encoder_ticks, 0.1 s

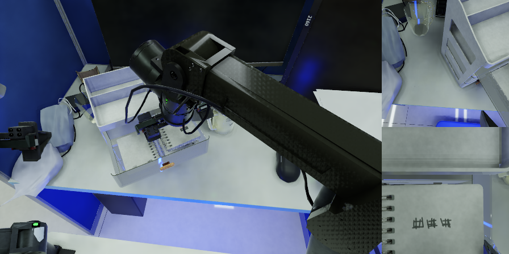R joints 55 106 114 -76 13 20, 275 16 224, 36 16 -92, 53 -85 5, 81. L joints -61 44 78 -94 -42 -56, 157 275 295, 72 0 -70, 8 -99 9, 88. Camera -37 -57 616, 62 7 -78, 12 -99 0
2671,3257,3344,1188,2193,2277,81,1350,2550,2935,977,1572,1408,88

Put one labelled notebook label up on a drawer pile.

2669,3236,3276,1252,2191,2276,71,1350,2550,2935,977,1572,1408,89
